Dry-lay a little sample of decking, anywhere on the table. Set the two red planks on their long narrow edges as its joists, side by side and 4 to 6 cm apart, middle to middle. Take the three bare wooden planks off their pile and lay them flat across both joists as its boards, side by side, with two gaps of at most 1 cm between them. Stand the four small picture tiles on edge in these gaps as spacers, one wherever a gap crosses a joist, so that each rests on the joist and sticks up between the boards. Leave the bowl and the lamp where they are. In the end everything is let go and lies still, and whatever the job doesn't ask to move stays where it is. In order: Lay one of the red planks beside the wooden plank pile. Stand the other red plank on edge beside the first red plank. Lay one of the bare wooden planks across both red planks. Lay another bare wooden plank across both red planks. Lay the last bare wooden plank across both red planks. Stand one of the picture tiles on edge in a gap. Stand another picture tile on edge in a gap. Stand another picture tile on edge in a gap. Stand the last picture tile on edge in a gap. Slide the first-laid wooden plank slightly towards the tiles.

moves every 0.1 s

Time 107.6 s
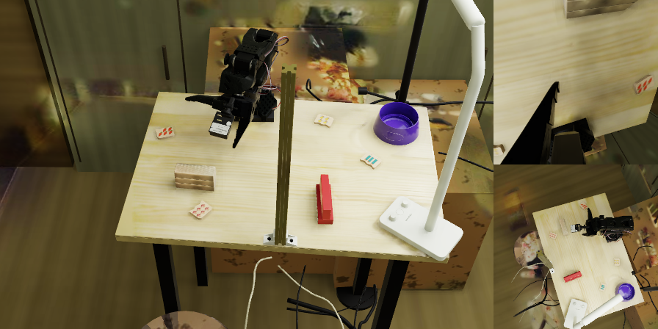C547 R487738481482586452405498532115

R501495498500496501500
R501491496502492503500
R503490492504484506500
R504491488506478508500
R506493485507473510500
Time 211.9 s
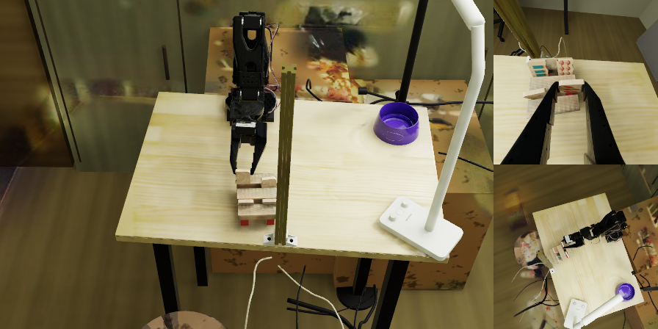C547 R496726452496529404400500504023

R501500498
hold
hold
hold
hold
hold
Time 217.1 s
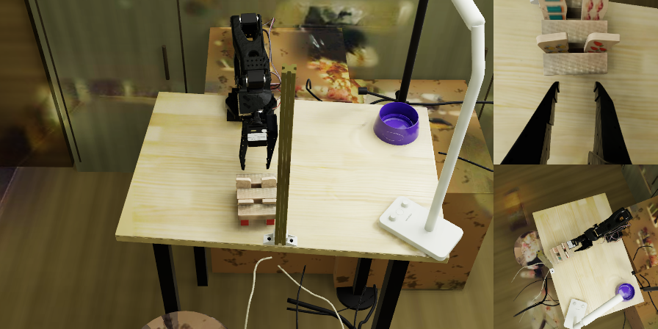C547 R503735462507566425400508498037

R500507496506499502500
R499504495503500501500
R499501494
R499499495
R499498495
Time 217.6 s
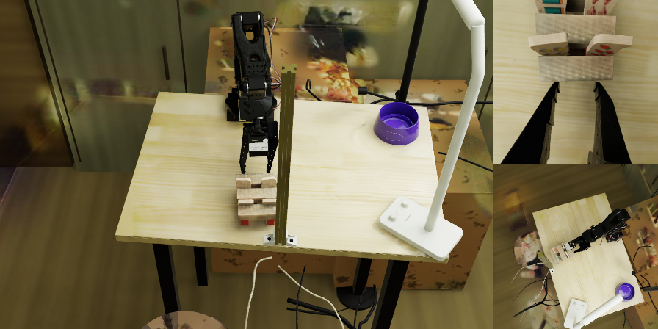C547 R504737461507570429400507498037

R499498494
R499498494
R500499495
R499499495
R499499495
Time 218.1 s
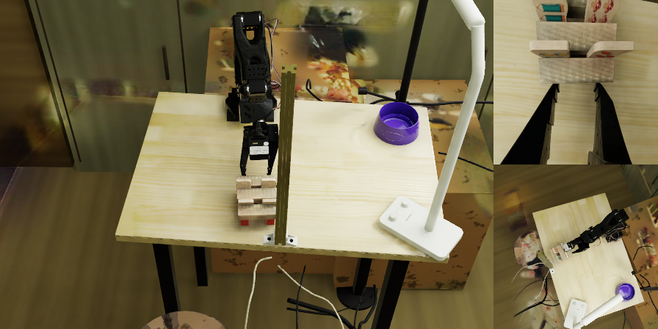C547 R504737459507570429400507497037

R499498495
R499498496
R499498497
R499498498
R499498498
R499497498
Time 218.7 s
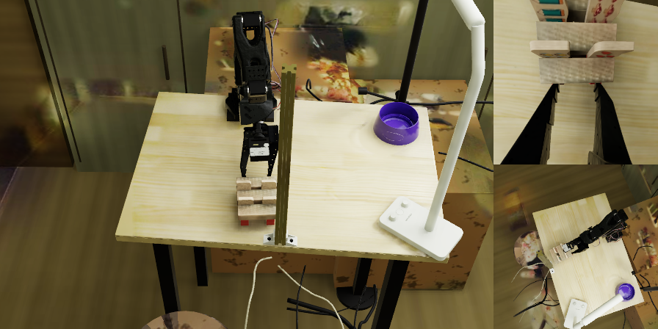C547 R504737458507570429400507497037

R499498498
hold
hold
hold
hold
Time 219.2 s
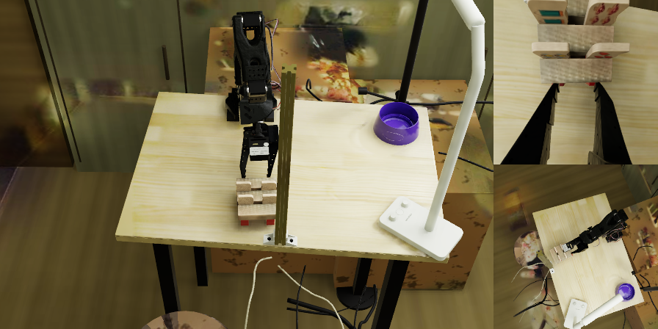C547 R504737458507569428400507497037

R500503503502500501500
R500505506503500501500
R500501506501499500500
R501497506
R501493508498500499500
R501491509497501498500
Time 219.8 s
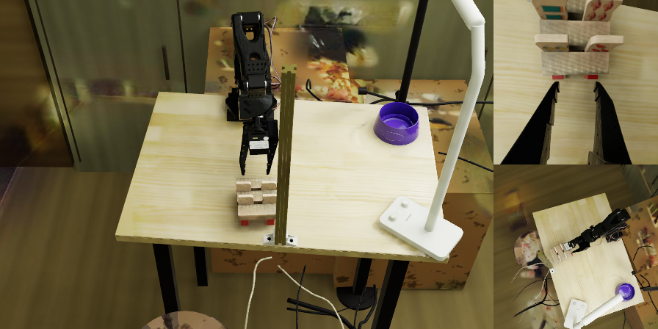C547 R503735460507568427400506497037

R501486507492501497500
R501482505489501497500
R501483502489501497500
R500484500489501497500
R500490501493501498500
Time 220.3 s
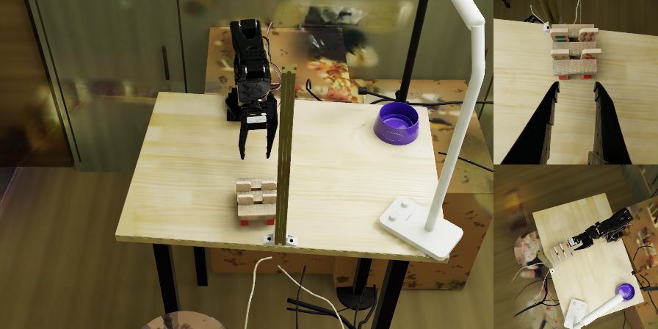C547 R503726462508553416401509497037

R501494501495500498500
hold
hold
R501502501
R501502501
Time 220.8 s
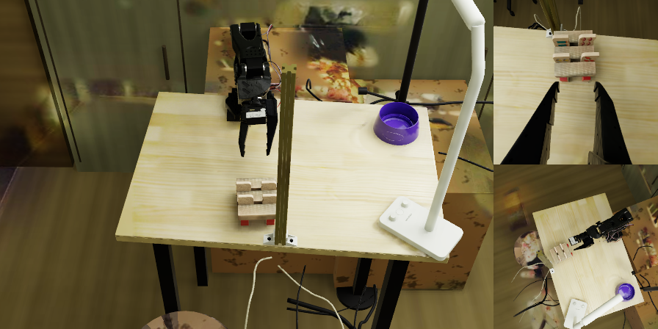C547 R503725462508551414401511497037

hold
hold
hold
hold
hold
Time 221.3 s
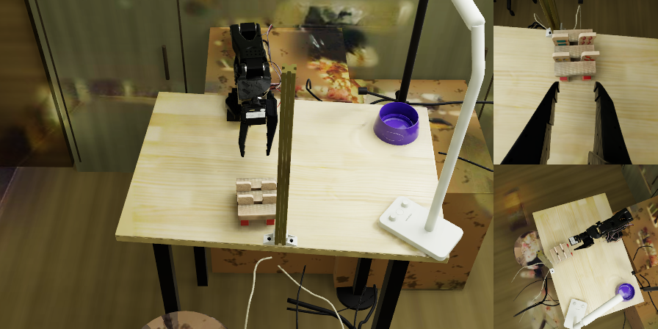C547 R503725462508551414401511497037

hold
hold
hold
hold
hold
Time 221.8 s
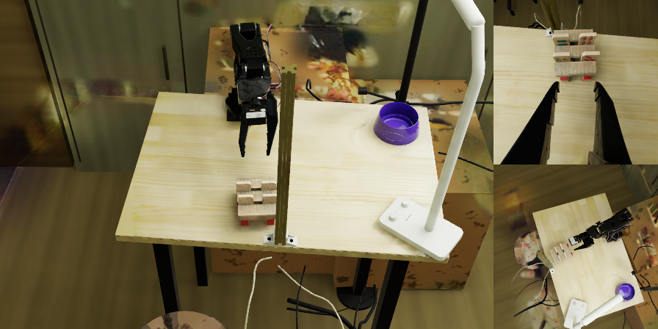C547 R503725462508551414401511497037

hold
hold
hold
hold
hold
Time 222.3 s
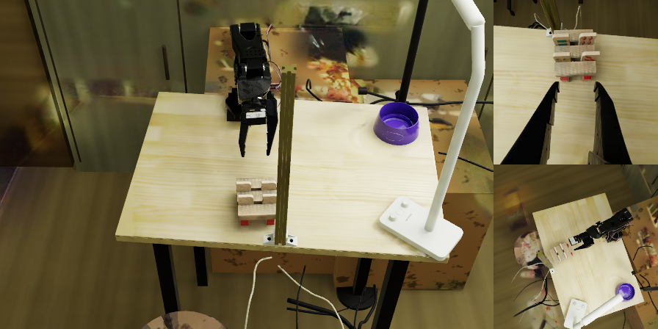C547 R503725462508551414401511497037

done
